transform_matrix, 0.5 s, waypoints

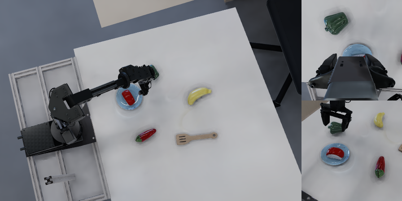R 276 78 90, -13 1 -99, 7 -100 -2, 56. Camera 236 -195 1452, 4 15 -99, 96 -28 0
matrix: 0.989 0.068 -0.128 0.276 0.070 -0.998 0.009 0.078 -0.127 -0.017 -0.992 0.090; gripper: 0.056

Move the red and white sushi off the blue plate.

matrix: 0.870 -0.490 -0.057 0.247 -0.489 -0.871 0.039 0.064 -0.069 -0.006 -0.998 0.084
